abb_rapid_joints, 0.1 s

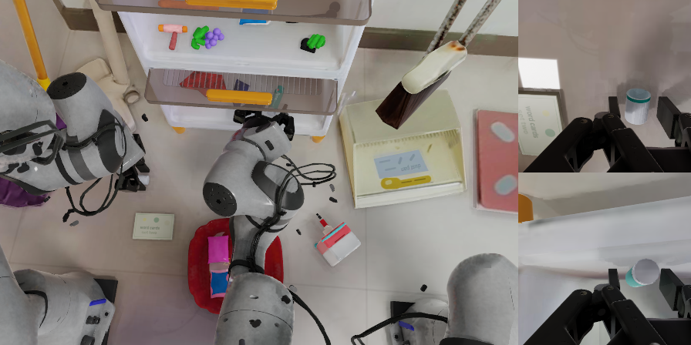R joints -54 -77 115 -132 28 169 75, 472 -18 84, 83 -24 -51, 29 96 2, 46. L joints -54 6 33 -164 -40 159 106, 296 282 19, -14 -13 -98, 99 0 -14, 44. Camera -2 -17 973, 33 2 -94, 7 -100 0
T_ROB_R: MoveAbsJ [-53.8,-76.9,114.9,-132.0,27.9,169.0,74.5], vmax, fine, tool0;
T_ROB_R: g_MoveTo 45.9;
T_ROB_L: MoveAbsJ [-53.8,5.8,33.2,-163.5,-40.3,158.9,106.3], vmax, fine, tool0;
T_ROB_L: g_MoveTo 43.6;

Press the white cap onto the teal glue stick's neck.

T_ROB_R: MoveAbsJ [-54.8,-77.7,115.2,-131.3,27.5,169.6,74.1], vmax, fine, tool0;
T_ROB_R: g_MoveTo 46.4;
T_ROB_L: MoveAbsJ [-53.9,6.3,32.6,-163.4,-41.7,159.2,107.3], vmax, fine, tool0;
